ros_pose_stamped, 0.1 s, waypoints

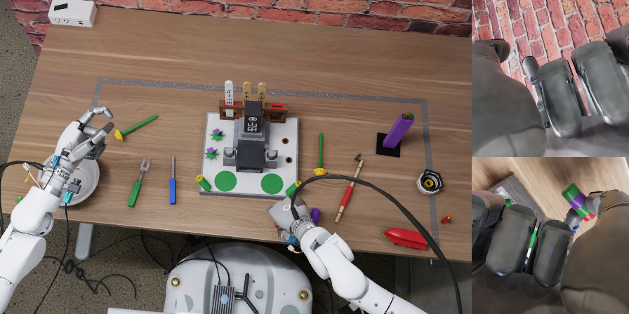R 346 -92 45, 0 1 -100, -95 -31 0, 11, tips -20 -153 235, -19 -171 236, -2 -142 143, 18 -144 136, 36 -150 126. L 482 331 322, 36 -92 17, 89 29 -34, 19, tips -44 149 230, -43 174 229, -14 143 136, 7 145 130, 26 152 122. Camera -9 -10 1352, 38 4 -92, 10 -100 0
right_pose: {position: {x: 0.3464, y: -0.0920, z: 0.0449}, orientation: {x: -0.811, y: 0.586, z: 0.003, w: 0.004}}
right_gripper: {position: 0.0114}
right_thumb: {thumb_x: -0.0204, thumb_y: -0.1531, thumb_z: 0.2350}
right_index: {index_x: -0.0185, index_y: -0.1711, index_z: 0.2358}
right_middle: {middle_x: -0.0021, middle_y: -0.1422, middle_z: 0.1428}
right_ring: {ring_x: 0.0178, ring_y: -0.1443, ring_z: 0.1363}
right_little: {little_x: 0.0359, little_y: -0.1505, little_z: 0.1255}
left_pose: {position: {x: 0.4819, y: 0.3313, z: 0.3220}, orientation: {x: 0.261, y: 0.588, z: -0.535, w: 0.548}}
left_gripper: {position: 0.0192}
left_thumb: {thumb_x: -0.0436, thumb_y: 0.1486, thumb_z: 0.2296}
left_index: {index_x: -0.0425, index_y: 0.1737, index_z: 0.2291}
left_middle: {middle_x: -0.0136, middle_y: 0.1430, middle_z: 0.1357}
left_ring: {ring_x: 0.0069, ring_y: 0.1451, ring_z: 0.1305}
left_little: {little_x: 0.0256, little_y: 0.1515, little_z: 0.1215}

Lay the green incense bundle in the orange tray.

right_pose: {position: {x: 0.3467, y: -0.0916, z: 0.0483}, orientation: {x: -0.812, y: 0.583, z: 0.002, w: 0.003}}
right_gripper: {position: 0.0046}
right_index: {index_x: -0.0189, index_y: -0.1721, index_z: 0.2362}
left_pose: {position: {x: 0.4827, y: 0.3310, z: 0.3215}, orientation: {x: 0.262, y: 0.589, z: -0.533, w: 0.548}}
left_gripper: {position: 0.0211}
left_thumb: {thumb_x: -0.0432, thumb_y: 0.1493, thumb_z: 0.2292}
left_index: {index_x: -0.0422, index_y: 0.1727, index_z: 0.2287}
